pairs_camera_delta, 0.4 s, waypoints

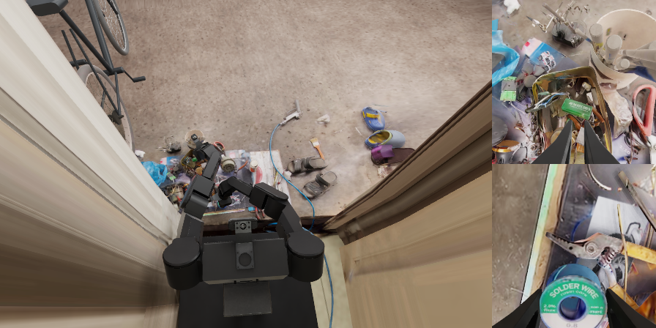R -141 223 1476, -22 56 80, -37 -80 46, 52. L -275 -71 1461, -50 -4 87, 73 -56 39, 11. Camera 1438, 0 -49 -87

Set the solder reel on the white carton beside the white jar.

R: position x=+39 y=-44 z=-37 rotation rx=+0.0 ry=+2.6 rz=+7.6 grip=-11 | L: position x=-7 y=-1 z=-2 rotation rx=+0.1 ry=-0.6 rz=-0.1 grip=+1
